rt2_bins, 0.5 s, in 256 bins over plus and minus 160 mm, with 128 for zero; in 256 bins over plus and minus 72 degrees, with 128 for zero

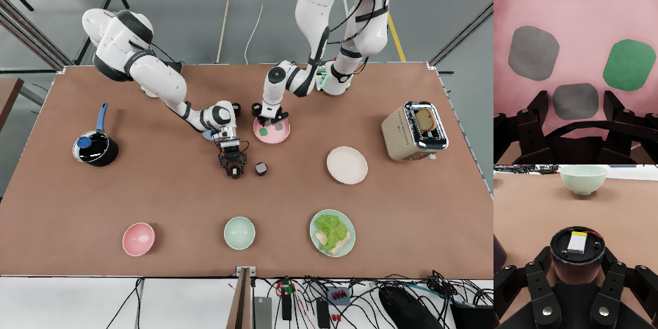R 544 -45 21, 91 15 -37, 17 -99 0, 67. L 244 130 12, -2 -1 -100, 49 -87 0, 62. Camera 822 24 940, -33 -1 -94, 0 100 -1

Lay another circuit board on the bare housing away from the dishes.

0 128 128 128 128 128 128 78 128 128 129 129 128 127 108
